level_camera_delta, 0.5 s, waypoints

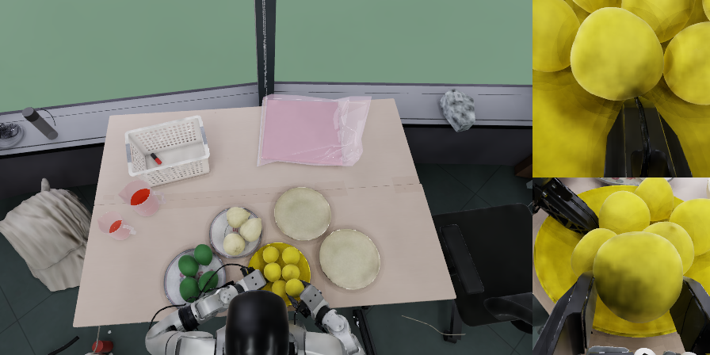R 79 1048 142, -63 44 64, 71 0 71, 49. L -9 1083 171, 70 59 40, 49 1 -87, 0. Camera 1097, -1 90 44, 100 1 0

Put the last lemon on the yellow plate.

R496505505500500500525 L494510495497500504500
